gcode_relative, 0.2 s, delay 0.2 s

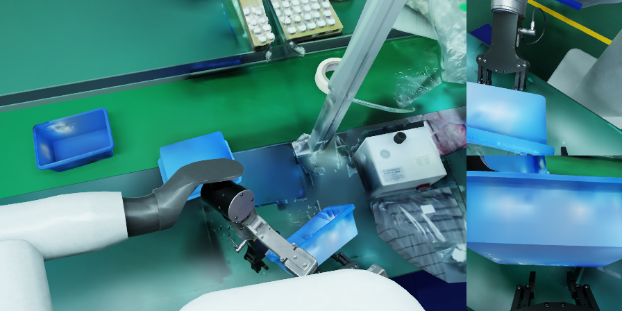R 179 -207 20, 83 37 -41, 41 -91 0, 43. L 215 -80 56, -33 -30 -89, -59 81 -5, 39. Camera 107 28 833, 43 -10 -90, -22 -97 0

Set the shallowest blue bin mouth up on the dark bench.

T1 G91 G1 X0.0 Y0.0 Z0.0 A0.0 B0.0 C0.0 S44.4
T2 G91 G1 X-2.5 Y-1.5 Z-2.6 A0.0 B0.0 C0.0 S40.0
